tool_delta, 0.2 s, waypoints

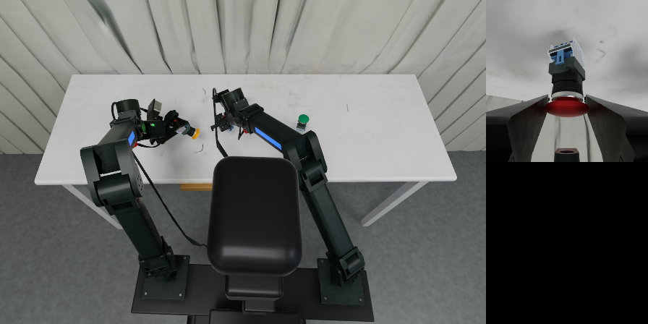R -43 875 664, -31 77 56, -87 1 -49, 39. L -188 800 571, 65 56 51, -62 78 -7, 42. Camera 974, 1 88 48, 100 -2 0

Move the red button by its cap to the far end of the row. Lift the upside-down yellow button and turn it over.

R508506518498501498461 L497494500507501495458
